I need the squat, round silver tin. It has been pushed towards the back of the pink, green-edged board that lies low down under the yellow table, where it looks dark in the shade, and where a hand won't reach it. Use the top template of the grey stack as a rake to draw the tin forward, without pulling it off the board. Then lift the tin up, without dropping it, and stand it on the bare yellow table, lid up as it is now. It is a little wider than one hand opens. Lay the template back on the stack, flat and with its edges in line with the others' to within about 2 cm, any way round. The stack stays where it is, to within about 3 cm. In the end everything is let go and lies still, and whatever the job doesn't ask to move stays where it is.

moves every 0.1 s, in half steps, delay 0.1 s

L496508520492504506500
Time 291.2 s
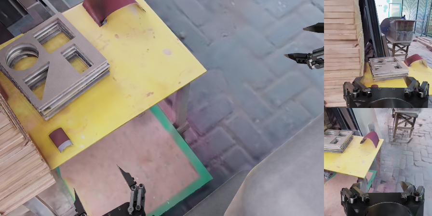C564 R576700390435560547560502580088e669644276 L468695312454524586588498548088e536641172

L494516539484510513500
L491520568475516521500
L490528585468520526500
L488520596470520527494
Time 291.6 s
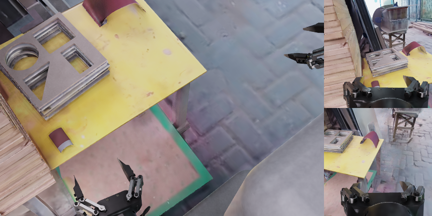C564 R576700390435560547560502580088e669644276 L467701320458534584591515539088e529652176

L489524598469522529494
L491524599470522527494
L489526598470522527500
L488526596469522529500
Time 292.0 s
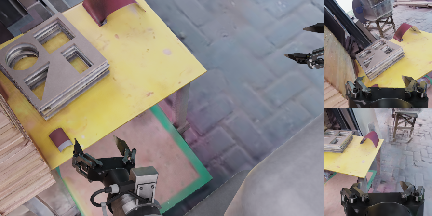C564 R576700390435560547560502580088e669644276 L465708339462547580590541518082e513672190

L486528592466522529500
L482528591468520526495
L473538586464518525495e546574652
L463536586464518528494e485552641
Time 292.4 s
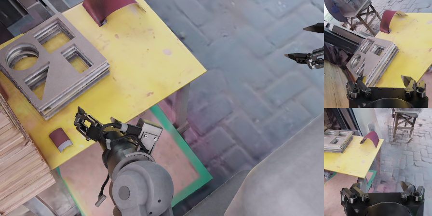C564 R576700390435560547560502580088e669644276 L462715356464559572580560491078e510688214

L465532583467518527500
L465532577466520526500
L460532573464522528500e432504604
L461526563471518525500e460502592
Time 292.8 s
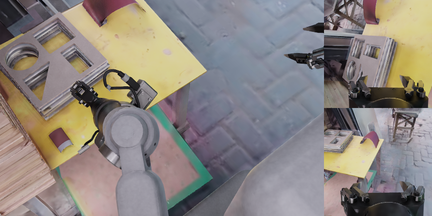C564 R576700390435560547560502580088e669644276 L455722371460569560563568464074e501694238

L471526554475514518500
L477520538481512513500
L481510529488508511495e494498539
L491508511492504506500e508502522
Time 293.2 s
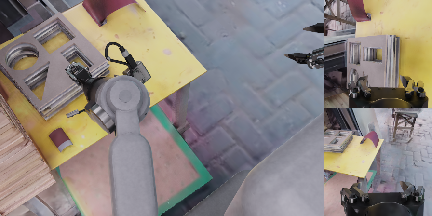C564 R576700390435560547560502580088e669644276 L449727381457573553550568447073e493693252

L501504506
hold
hold
hold
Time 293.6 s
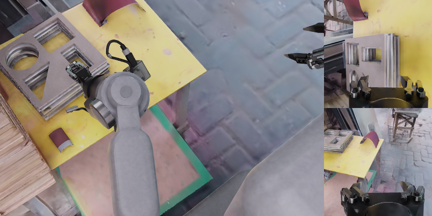C564 R576700390435560547560502580088e669644276 L448728382456574552548568445069e494693254

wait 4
L492514509497500497500
L485528518497502495500
L486536517
L485540511
L500536500
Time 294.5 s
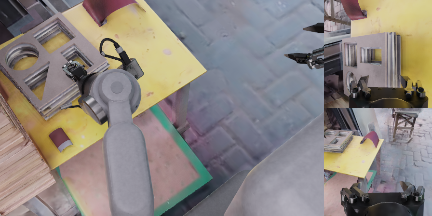C564 R576700390435560547560502580088e669644276 L446733385458575551549566443069e494693257

L508526491
L517516483
L521510478
L522504477
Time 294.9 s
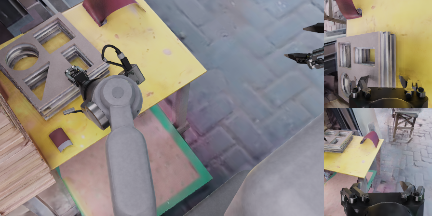C564 R576700390435560547560502580088e669644276 L447737383458575551549566444069e496694255

L522504474
L522504474
L522504474
L519504477
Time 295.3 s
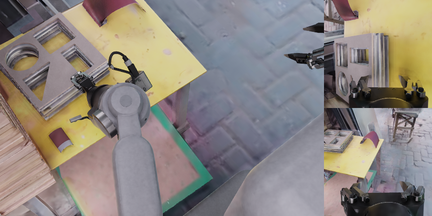C564 R576700390435560547560502580088e669644276 L450737379458575551549566444069e497694251

L518502478
L513504485e516504490
L506504492e514502499
L504502498
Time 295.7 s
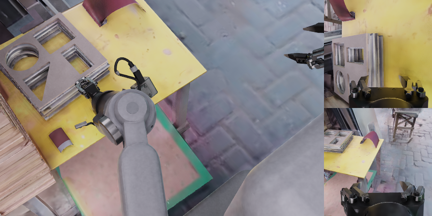C564 R576700390435560547560502580088e669644276 L453737376458575551549566443069e499695248

hold
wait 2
L500488500497500500500
L496476502
L477472531
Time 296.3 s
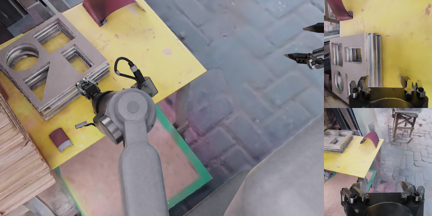C564 R576700390435560547560502580088e669644276 L453736376459576550550565442069e499695249

L461482548
L459506547
L465524536
L486534514
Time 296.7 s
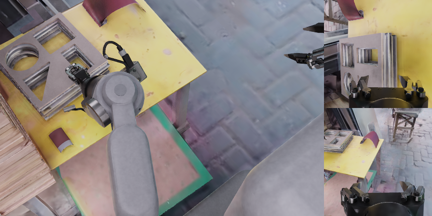C564 R576700390435560547560502580088e669644276 L447734384458576550549566442069e496694256

L500530497
L507518495
L505514494
L505514494
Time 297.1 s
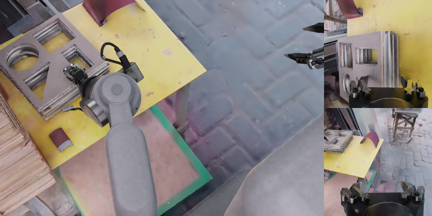C564 R576700390435560547560502580088e669644276 L445737385457575551549566443069e496694257

L505514494
L505514494
L505514494
L505514494
L505514494
L513520487495500496500
L518528481497500495500
L526526472497500495500
L532524464495500496500
L533524460495500496500
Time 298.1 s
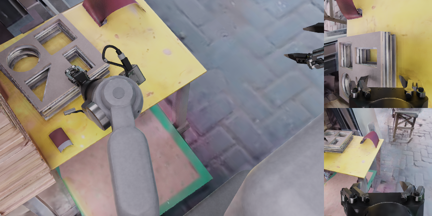C564 R576700390435560547560502580088e669644276 L447737384458574552549567444070e498694256

L532524461495500496500
L528524466493502496500
L525522469493502496500
L520522475495500496500
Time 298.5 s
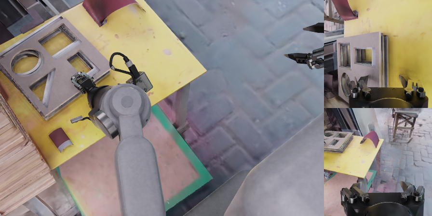C564 R576700390435560547560502580088e669644276 L450737379458575551549566444071e499695251

L515522482
L511524486495500496500
L511522486494500498500
L511522486494500498500
